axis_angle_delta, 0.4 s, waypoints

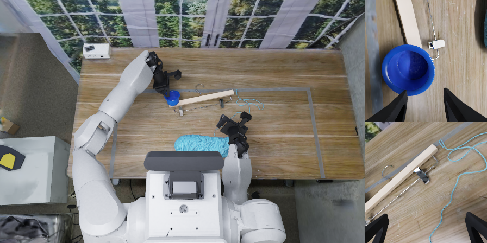R 443 -236 128, 77 1 -63, -33 -85 -41, 89. L 599 66 108, -38 -34 -86, -92 3 40, 43. Camera 48 10 1371, 30 -1 -95, -1 -100 1

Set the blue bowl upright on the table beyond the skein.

right gripper: 8.9
left position: -1.4 -0.7 -1.1; rotation: 0.16 0.99 0.00 2.0; gripper: 4.4
